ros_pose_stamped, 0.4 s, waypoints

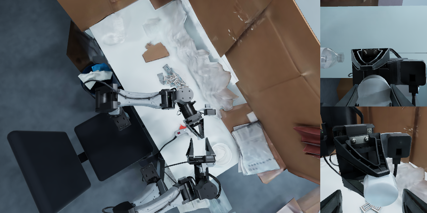R 290 -116 304, 46 89 -1, 89 -46 -4, 62. L 308 -97 309, -7 -100 -1, 2 -1 100, 33. Camera 164 -9 1060, 8 13 -99, 87 -49 0
right_pose: {position: {x: 0.2905, y: -0.1164, z: 0.3038}, orientation: {x: -0.613, y: -0.360, z: -0.594, w: 0.377}}
right_gripper: {position: 0.0623}
left_pose: {position: {x: 0.3079, y: -0.0973, z: 0.3091}, orientation: {x: 0.710, y: -0.018, z: -0.030, w: 0.704}}
left_gripper: {position: 0.0327}

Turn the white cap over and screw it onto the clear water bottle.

right_pose: {position: {x: 0.2987, y: -0.1142, z: 0.3096}, orientation: {x: -0.614, y: -0.356, z: -0.607, w: 0.359}}
right_gripper: {position: 0.0613}
left_pose: {position: {x: 0.3081, y: -0.0975, z: 0.3092}, orientation: {x: 0.710, y: -0.018, z: -0.030, w: 0.704}}
left_gripper: {position: 0.0197}
